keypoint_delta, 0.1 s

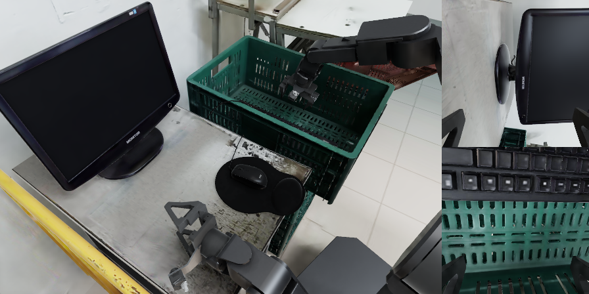R 284 714 875, -15 99 7, -83 -17 53, 94. L -96 564 290, -80 17 58, -14 -99 10, 99. Camera 677, 0 75 67, 100 0 0

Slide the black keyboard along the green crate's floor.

R503503500497499501506502499 L500500500499496501501505500
